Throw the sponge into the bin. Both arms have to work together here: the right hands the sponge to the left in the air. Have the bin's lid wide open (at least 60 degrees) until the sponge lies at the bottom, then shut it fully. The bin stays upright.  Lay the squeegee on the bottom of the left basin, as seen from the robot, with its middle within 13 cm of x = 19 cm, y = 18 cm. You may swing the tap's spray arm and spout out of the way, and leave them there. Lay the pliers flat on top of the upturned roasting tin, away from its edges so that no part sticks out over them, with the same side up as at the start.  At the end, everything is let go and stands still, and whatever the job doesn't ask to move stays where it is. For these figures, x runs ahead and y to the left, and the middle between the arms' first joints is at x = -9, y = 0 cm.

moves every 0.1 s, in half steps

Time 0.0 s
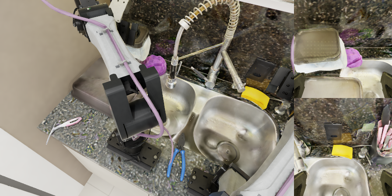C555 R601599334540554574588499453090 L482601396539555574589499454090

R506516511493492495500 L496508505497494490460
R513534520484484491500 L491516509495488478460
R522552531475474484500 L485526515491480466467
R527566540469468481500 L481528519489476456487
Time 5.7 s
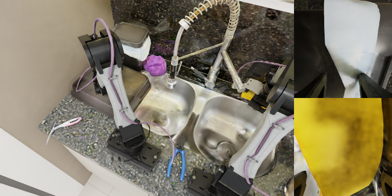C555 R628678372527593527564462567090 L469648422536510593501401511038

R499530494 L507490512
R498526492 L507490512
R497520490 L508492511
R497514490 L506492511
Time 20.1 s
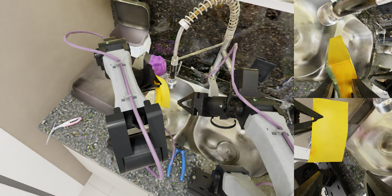C555 R529630337430555546571562533046 L508628355569568525572431491017

R515574519512524473470 L442468582501470502490
R519570535519528469480 L442472589501468506490
R525564546524532469494 L438474595499462507490
R527560554527536469500 L434476600500458509490
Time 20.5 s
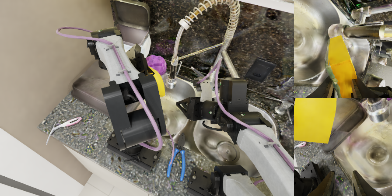C555 R527637342439554558579548539021 L503626365568568529570428505017

R530558554529538470500 L430480605498456513490
R531556556533538468500 L428482606498454513490
R534554559534540470500 L427482608498454513490
R534552559536540469500 L425480609500452512490
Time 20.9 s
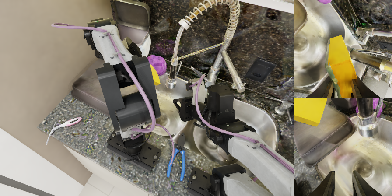C555 R526642349450548572586531539021 L497626376562571534567430523017

R536548558538542470500 L424480612500452512490
R539542551541540471500 L424478612502452512490
R543534549545540471500 L424476612502452512490
R545524541546538472500 L424476612504452511490
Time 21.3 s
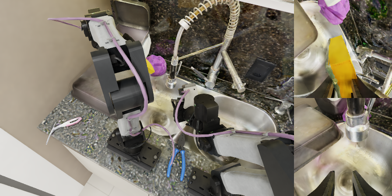C555 R526652356463541584593514534021 L490626389555573540562432540017

R545514532546536475500 L423474613505450509490
R543492520539530483500 L423474613507450508490
R541478512529524491500 L423474613507450508490
R537474505518520495500 L422472616508448507490
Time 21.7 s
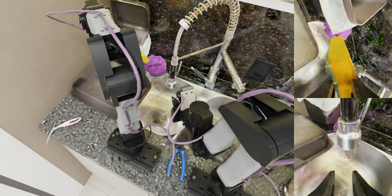C555 R527651360471526592596503529021 L483626401547575546552434554017

R535498497506518494500 L422470616510448506490
R535522490493518492500 L422470616512448505490
R534528488491516491500 L421468614512448505490
R530532488489514492500 L426470618512450505490
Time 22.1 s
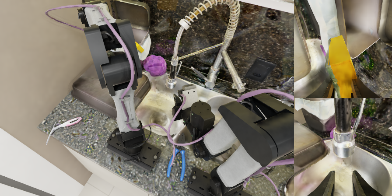C555 R529649360475523594597501526021 L476627413539576552538435566017

R522526490490510494500 L432472617514454504490
R513520495493506495500 L444472594515464507490
R507516496494504497500 L456476586515472507490
R504510498 L464476581516476512490
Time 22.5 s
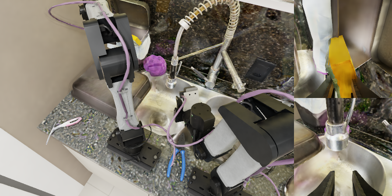C555 R532652359479526594598500522021 L473628422534576555528436571017

R501506497 L469480585516480512490
R499504498 L475482580517484511490
L477486583520488512490
R497498499 L479490587523490513490
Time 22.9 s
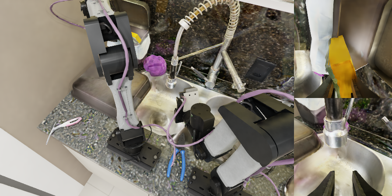C555 R532653359480528594598499521021 L473627424532578554524438575017

R496498502 L481492590524492514490
R498498501 L483494594526494513490
R496496502 L483496598527496515490
R496496502 L485500602528498514490
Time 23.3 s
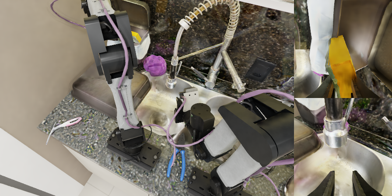C555 R532653359480528594598499521021 L473627425531579553522440577017

R496496502 L486500603530498513490
R496496502 L485500602531498515490
R498496501 L487500601533500514490
R498498501 L486500599533500514490
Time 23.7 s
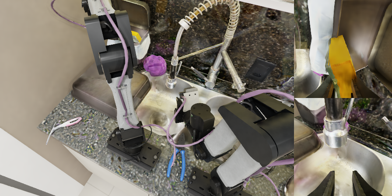C555 R532653359480528594598499521021 L473627425530580552522441578017

R498498501 L486500599533500514490
R498496501 L486500599533500514490
L486500599533500514490
L486500599533500514490
L486502599533500514490
L486500599533500514490
L486500599533500514490
L486500599533500514490
L484500600533500514490
L486500599533500514490
L500500500500500500490
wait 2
L500502504
L498486508509504504490
L498470513520510507490
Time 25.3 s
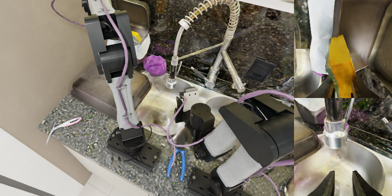C555 R532652359480527594598499521021 L473627425530580552523441578017

L495456516528514510490
L493440520534516511490
L489442522530512509490
L486444524528506510490
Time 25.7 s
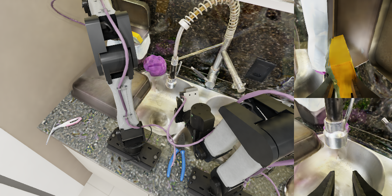C555 R532652359480527594598499521021 L475626424533578552529439573016

L486448524527502508490
L484448525524500507490
L478452521523498508490
L478452521522496511490
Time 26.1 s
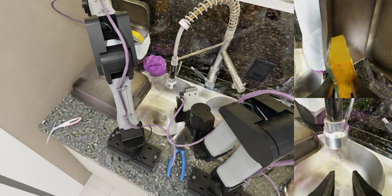C555 R532652359480527594598499521021 L476625425535576554531436570016

L478456519519496510490
L481464515515496507490
L483478511508496507490
L484490509505496504490
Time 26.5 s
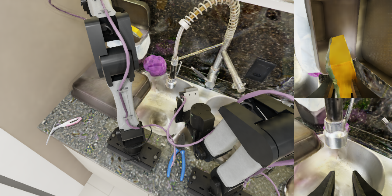C555 R532652359480527594598499521021 L474620427533573560532431565016

L489498506
L494502501
L497504499
L499504498
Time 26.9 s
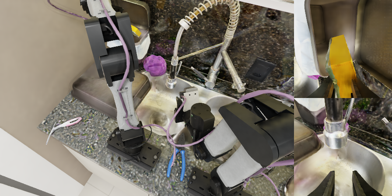C555 R532652359480527594598499521021 L473619427531573561532431565016

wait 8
L495506521
L491508542497502499490
L490508540
L491522542492502498490
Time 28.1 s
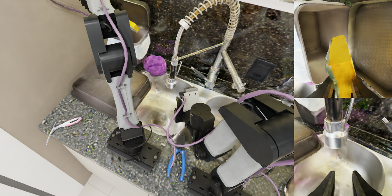C555 R532652359480527594598499521021 L471617433531571563533430563016

L496532534489502497490
L495530537492502498490
L499530532492504498490
L503528519492504498490
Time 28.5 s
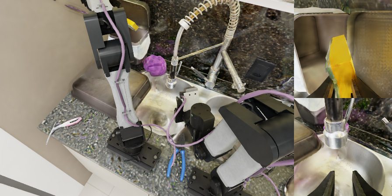C555 R532652359480527594598499521021 L470619438531572562533431564016

L505526518492504498490
L508528514492502498490
L510532518494502497490
L510536518494502497490
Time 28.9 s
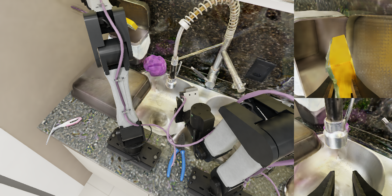C555 R532652359480527594598499521021 L469620440531573561533431565016

L509536520495502498490
L510530522
L509524520
L507518517
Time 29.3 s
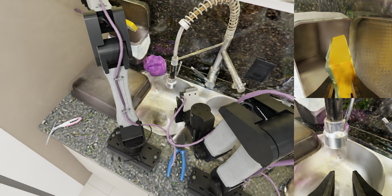C555 R532652359480527594598499521021 L469622441531573560533432566016

L508516514
L509518513
L508518511
L508512507
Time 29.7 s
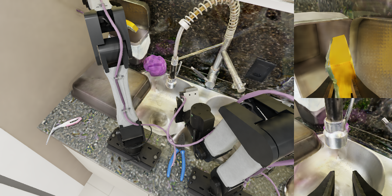C555 R532652359480527594598499521021 L470624442532574560533432566016

L504504503
hold
L498496501
hold
hold
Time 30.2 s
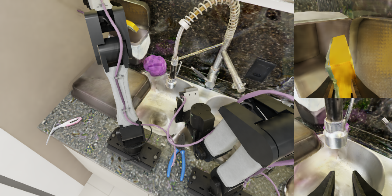C555 R532652359480527594598499521021 L470624442532574560533432566016

hold
hold
hold
L499500498499500498532
L501500497499500498532
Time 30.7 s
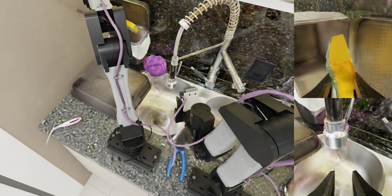C555 R532652359480527594598499521021 L470624442532574560533432566034

L501500497499500498525
hold
hold
hold
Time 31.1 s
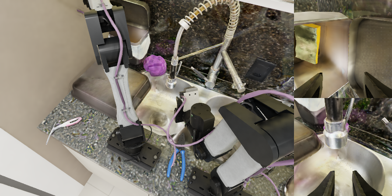C555 R532652359480527594598499521021 L470624442532574560533432566047

hold
hold
hold
hold
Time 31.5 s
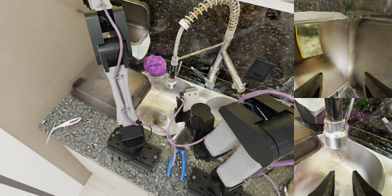C555 R532652359480527594598499521021 L470624442532574560533432566047

hold
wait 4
R493500520 L507480492511500496500
R484502541 L515462485522500490500
R475504564500502500500 L522434479534500484500
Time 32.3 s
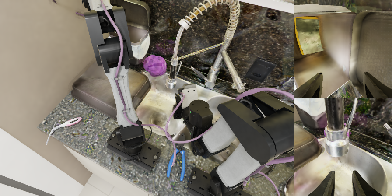C555 R530650364479525595598500521021 L472626440535572560530431566047

R474514569 L527396483547498481500
R475518564495506498500 L519368501550498484500
R476520556494508497500 L512362514548498487500
R479524553492514498500 L512388534536498492500
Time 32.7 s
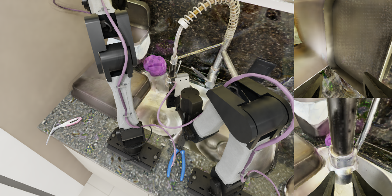C555 R524649375480524595598500521021 L476612439541557572523418552047

R480526552492522498500 L514412547527498495500
R487526555492526498500 L524440560521498497500
R489526554492530498500 L528474571515498499500
R494526556492530498500 L531514570504498500500
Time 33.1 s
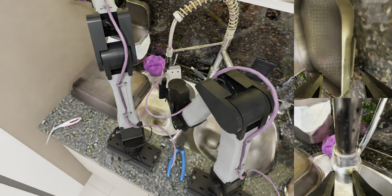C555 R520649385489524596599500511021 L480603447542549576520413544047

R497526557492532498500 L521532568
R499528557492532498500 L508530553502494504500
R502528558492532498500 L500522541506494506500
R507528558494532497500 L488518511507494505500
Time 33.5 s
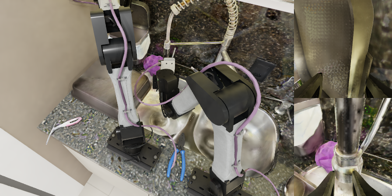C555 R517649396502524597600501498021 L483609453543551575520414547048

R508528557494532497500 L477520492507494505500
R508530510494524497500 L466528464505496504500
R506530465492518498500 L462524439505496504500
R513530424489514497500 L453508430519498501500
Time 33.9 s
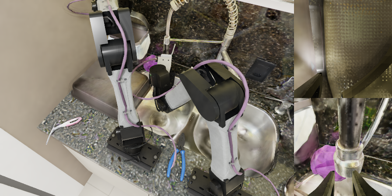C555 R516651398510526596599500490021 L481620447542554573517416552048

R525522409489512497500 L452494433532498501500
R550494416491514500500 L458494441547502495500
R566480430490516503500 L465498448557502492500
R576480435487516505500 L468498458559502491500
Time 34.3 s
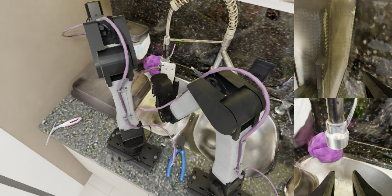C555 R520650386512530595599500487021 L474629434543543579510410543048

R580492434483516502500 L473490467560502490500
R585504431479516503500 L475468475557502496500
R582512430476514502500 L473478467545500498500
R580514429474512503500 L468478458526498502500
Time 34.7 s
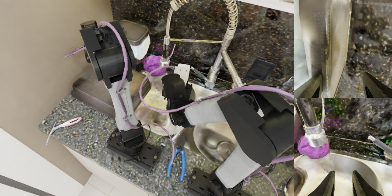C555 R531644376517536592598503481021 L471631429545524586504403525048

R577516428474510503500 L466474450516498505500
R575522425474510503540 L465476440501494511508
R572526424472508504540 L465480428492488514508
R572528424471508502540 L465500419478484514500
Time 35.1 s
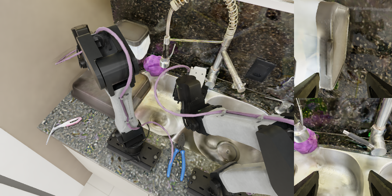C555 R542641367519542589597506476065 L465627421541525588505403525055

R572526424471508502530 L463526415468478513500
R571528422470508503521 L456548415459474513500
R571530422468508504506 L452558412455472513500
R571532422467508502500 L449558411455472513500
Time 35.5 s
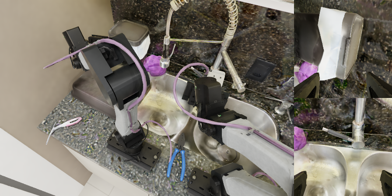C555 R554637358522548585595509471089 L458631409529542586505409542055

R570534420466506500500 L449552411455472513500
R569532421466504500500 L449546411455472513500
R565528423466504500500 L449538414456472515500
R563522427465502499500 L444532414457474517500
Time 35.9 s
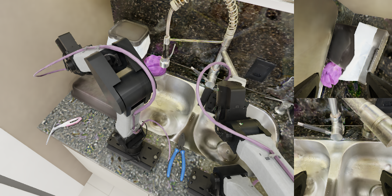C555 R566637347526556579593508463089 L451638397517561578499421562055

R557512433468500499500 L442528415458474519500
R557498437470500500500 L443528413455474518500
R553494439473500501500 L445528412455476518500
R552494442473500501500 L444524410454476516500
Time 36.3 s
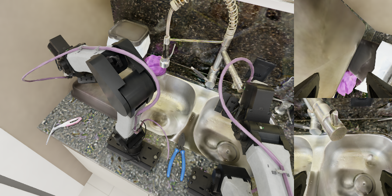C555 R578633338532563571589505456089 L443643386504576565494436576055

R551492443475498500500 L444524410454476516500
R546494450478496501500 L445526407454476516500
R538494457480496502500 L446528406453476514500
R514500476485490501500 L445532404452476513500
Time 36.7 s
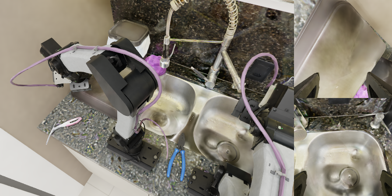C555 R589630330537567564586501449089 L436646374493587548486451586055

R497506490488488502500 L444530405451476511500
R489512497490488503500 L445532404451476511500
R492508498493492504500 L446530402450476509500
R496506500495496503500 L446528402451476511500
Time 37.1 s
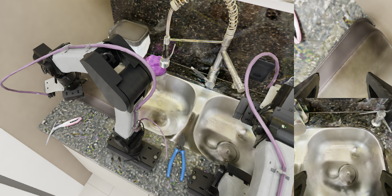C555 R588630329534569564588500453089 L428650362486595528476469592055

R498504501 L447526403451478511500
L461518425462484509500
L467514431464486508500
L469510435468488508500
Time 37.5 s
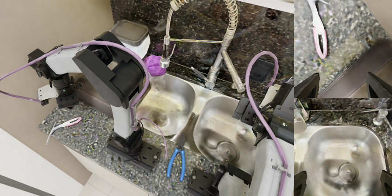C555 R588631329533571563589500454089 L423653354482598511469483594055

L467510436468486508500
L472510440472488506500
L477506449473490505500
L480504454478492505500
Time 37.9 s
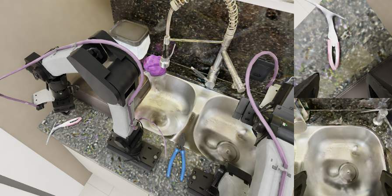C555 R588631329532571563589500454089 L419655348479598501465491593055

L481502458480492504500
L484504459480492504500
L483504461480492504500
L486504462481492503500
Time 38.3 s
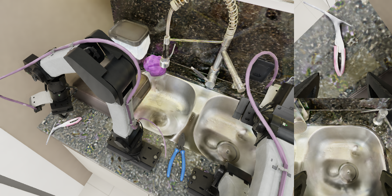C555 R588631329532571563589500454089 L418656345479598495463496593055

L487502464483492502500
L488498470486494503500
L490496474488496502500
L494496476489496504500
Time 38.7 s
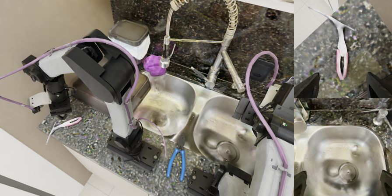C555 R588631329532571563589500454089 L417656344478597493461498592055

L495498478489496501500
L496500477489496501500
L497500479489496501500
L497498481492496502500
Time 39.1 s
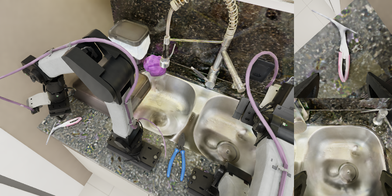C555 R588631329532571563589500454089 L416656342477597490461500592055

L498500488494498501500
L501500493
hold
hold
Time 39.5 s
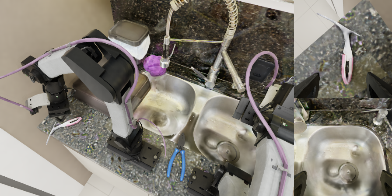C555 R588631329533571563589500454089 L416656341476596488460502592055

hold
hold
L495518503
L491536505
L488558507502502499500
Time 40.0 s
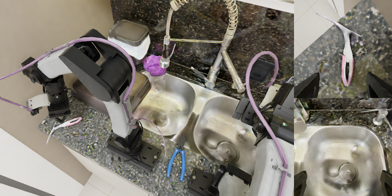C555 R588631329533571563589500454089 L415659341478597487460503592055

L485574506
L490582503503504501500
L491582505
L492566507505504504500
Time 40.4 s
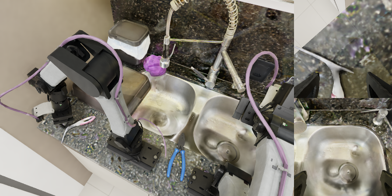C555 R588631329533571563589500454089 L415671341479597486460505591055

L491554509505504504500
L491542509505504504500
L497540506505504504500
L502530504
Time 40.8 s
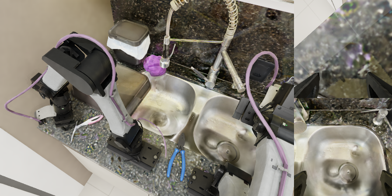C555 R588631329533571563589500454089 L413677342478597487460503591055

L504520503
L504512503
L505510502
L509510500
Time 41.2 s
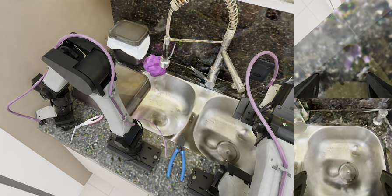C555 R588631329533571563589500454089 L412677342476596488460501591055

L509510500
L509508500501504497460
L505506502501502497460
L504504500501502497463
